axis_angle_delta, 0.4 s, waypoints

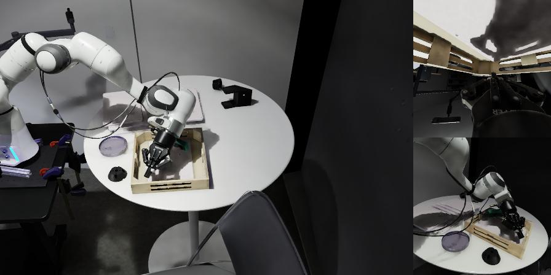R 617 -297 64, -42 -73 -54, 87 -50 0, 2. Camera 828 -1202 1006, 0 76 -65, 100 0 0

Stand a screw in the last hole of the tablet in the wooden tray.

position: 0.2 -0.1 -0.6; rotation: -0.04 -0.82 0.56 0.4; gripper: 0.1
